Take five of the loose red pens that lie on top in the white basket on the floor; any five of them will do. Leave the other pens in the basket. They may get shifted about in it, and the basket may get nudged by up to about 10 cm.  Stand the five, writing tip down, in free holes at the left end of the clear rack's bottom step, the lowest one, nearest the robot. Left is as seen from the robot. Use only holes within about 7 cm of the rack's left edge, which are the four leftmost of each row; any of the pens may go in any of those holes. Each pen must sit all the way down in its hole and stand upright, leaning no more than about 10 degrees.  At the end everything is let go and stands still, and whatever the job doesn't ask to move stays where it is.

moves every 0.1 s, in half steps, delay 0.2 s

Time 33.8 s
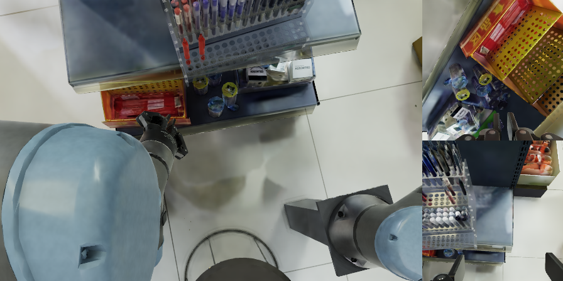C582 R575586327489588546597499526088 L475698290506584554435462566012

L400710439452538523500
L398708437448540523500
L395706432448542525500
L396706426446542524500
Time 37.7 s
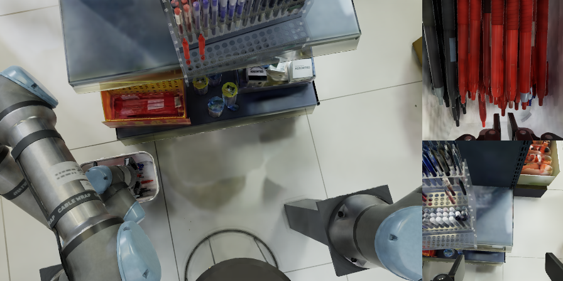C582 R575586327489588546597499526087 L439806264517598508481495598012

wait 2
L500502500
L500506502502500498500
L500512502
L500514502
L500514502
L500514502
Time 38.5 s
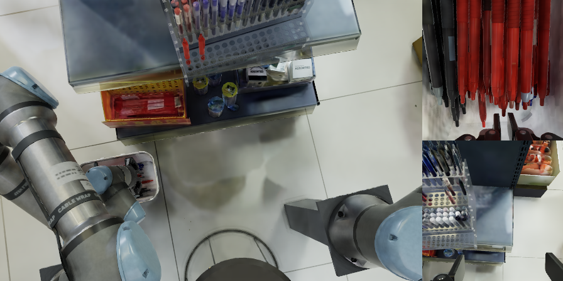C582 R575586327489588546597499526087 L439807264517598509481494598012

L500510502
L500508502
L500506502500500500488
L500504500500500500488
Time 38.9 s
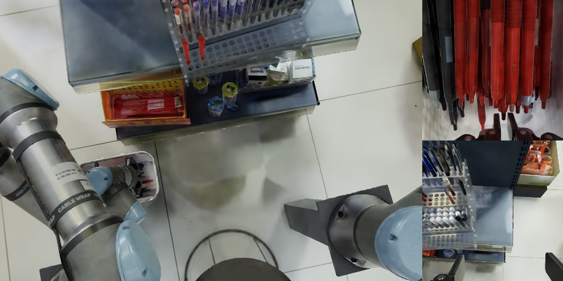C582 R575586327489588546597499526087 L439809264518598509481494598012

L500502500500500500488
hold
L500500500500500500493
L500500500500500500494
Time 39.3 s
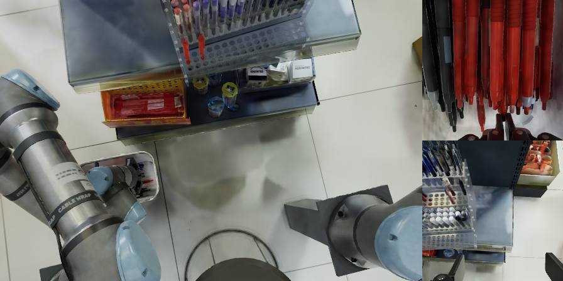C582 R575586327489588546597499526087 L439809264518598509481494598007

L500498498498500500494
L500494498
L501490494494500499494
L501486490492500499494
L502482488490500499494
L502482486488500498494
L502476486490500499494
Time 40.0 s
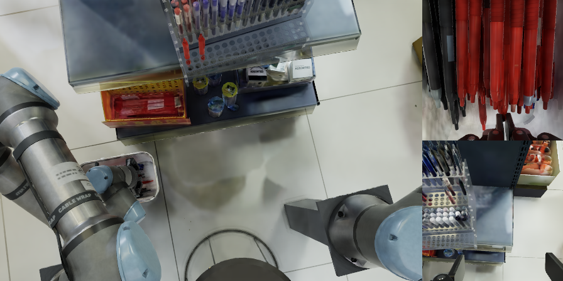C582 R575586327489588546597499526087 L439808263518598507481496598007

L502472488490500499494
L499450492494500499494
L499430496
L490392499497500508494
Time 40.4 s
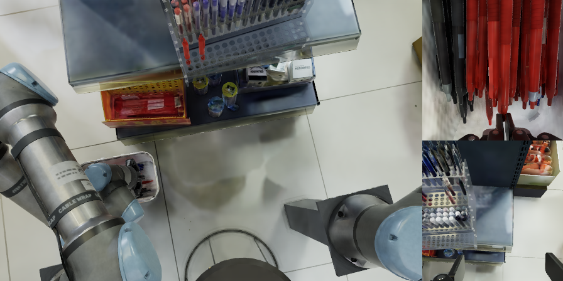C582 R575586327489588546597499526087 L440806262519598503481501598007

L482360499498498516494
L475324506499498524494
L468298510500496528494
L487282522501492522494
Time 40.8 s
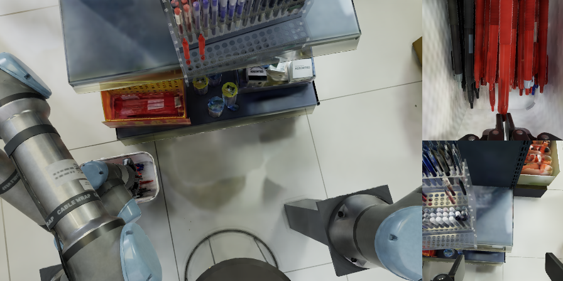C582 R575586327489588546597499526087 L439795261517599501481502598007

L507274533504488515494
L538276546505486507494
L563280552508482499494
L583286556508480497494
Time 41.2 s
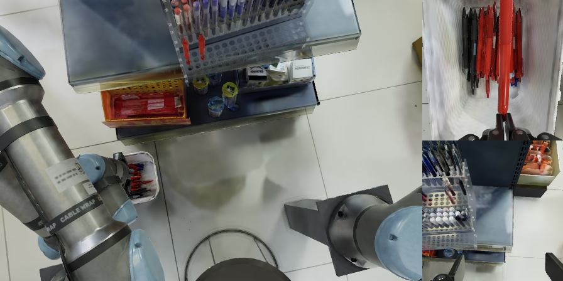C582 R575586327489588546597499526087 L437767264507600502477500597007

L597288558511480496494
L605292558511478494494
L611294559511478494494
L615296557511478494494
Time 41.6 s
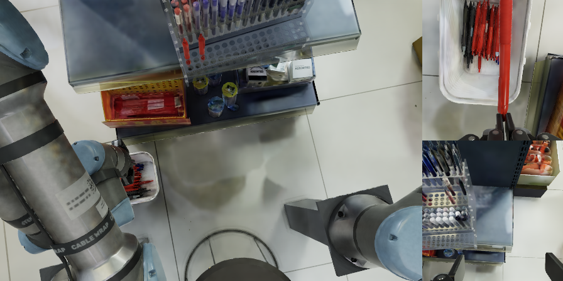C582 R575586327489588546597499526087 L447741272508600506470496595007

L617296557509478493494
L617296555509480493494
L619296558509482495494
L617296557516476488494
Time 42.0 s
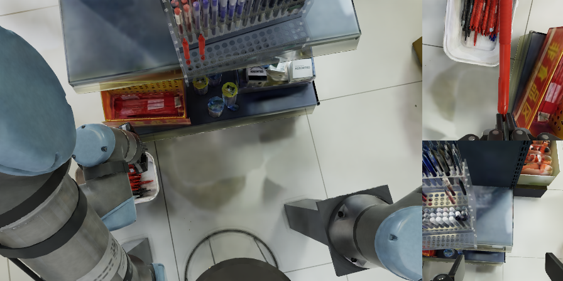C582 R575586327489588546597499526087 L460717279510599511461494592007

L619298558525468483494
L611310555534458477494
L604324551543450470494
L594340546548444464494
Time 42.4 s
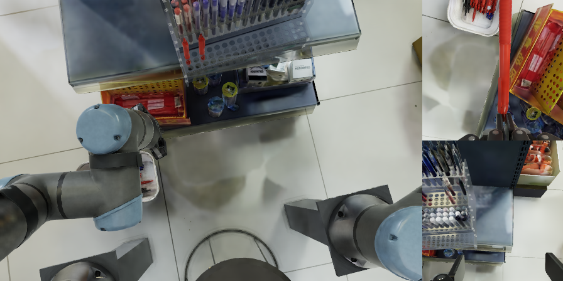C582 R575586327489588546597499526087 L472696286512598517452490587007

L586352545552440463494
L581364540552438461494
L577372539554438461494
L573376539554438459494
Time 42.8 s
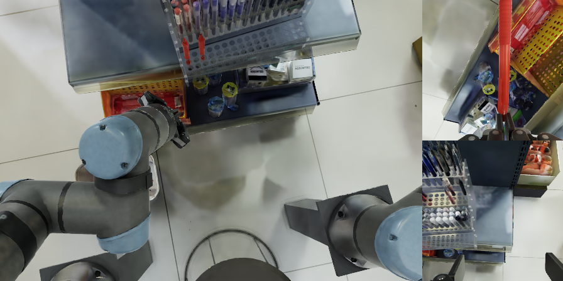C582 R575586327489588546597499526087 L484677292518590539433482572007

L571378541554438459494
L569378542554438459494
L568376546554438459494
L569370556554438459494
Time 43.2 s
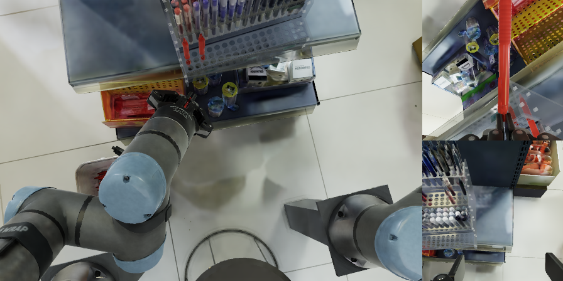C582 R575586327489588546597499526087 L494660298517574565412481544007

L568364562554438459494
L563372568548444462494
L557380569543452468494
L544402559532464474494
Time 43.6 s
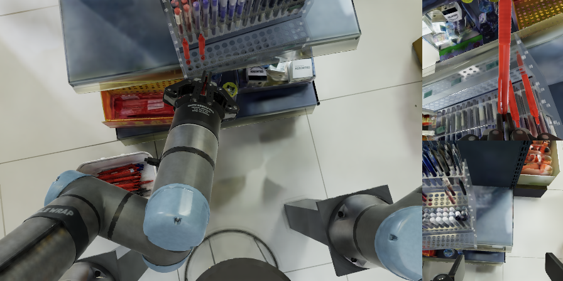C582 R575586327489588546597499526087 L501647304509558581403488520007

L533424549523474481494
L521450533514484488494
L511470520509490493494
L506484511505494497494
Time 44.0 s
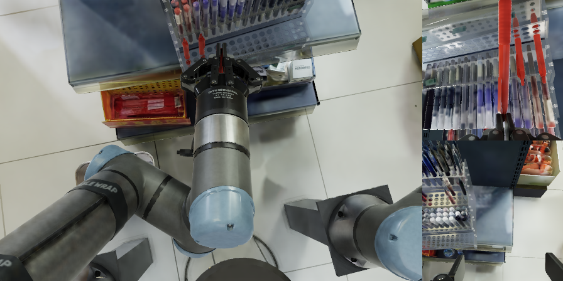C582 R575586327489588546597499526087 L507634312500544590400499501007

L503492505
L502496502
hold
hold
